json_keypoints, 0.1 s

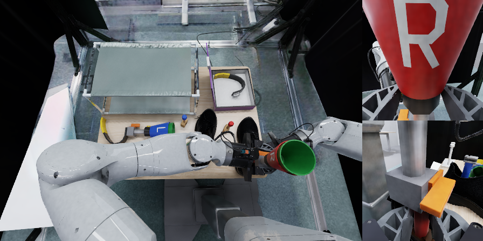R 229 -102 119, -35 88 -33, 93 38 2, 21. L 214 -96 239, -11 -97 -21, -99 12 -2, 45. Camera 165 202 792, 32 0 -95, -1 -100 0
{"right": {"points": [271.5, -206.9, 159.2, 210.2, -109.7, 118.8, 248.6, -94.0, 119.7]}, "left": {"points": [227.7, 20.3, 263.5, 182.0, -92.4, 238.2, 246.4, -100.2, 239.3]}}

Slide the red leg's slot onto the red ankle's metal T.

{"right": {"points": [271.6, -207.2, 159.2, 211.9, -109.4, 118.9, 247.4, -94.9, 119.7]}, "left": {"points": [235.5, 19.3, 264.5, 212.1, -96.1, 239.5, 231.9, -98.5, 240.0]}}
